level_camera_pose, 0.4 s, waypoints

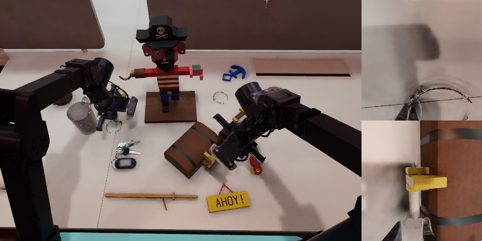R 121 617 300, -38 92 0, -70 -29 65, 18. L -232 677 447, 10 99 4, -15 6 -99, 2. Camera 690, -1 84 54, 100 1 0
R530654325462592500430471565018 L442669362510599504485506401002

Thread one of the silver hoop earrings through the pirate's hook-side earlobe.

R530654325462592500430471565017 L442662361510599503485505401000
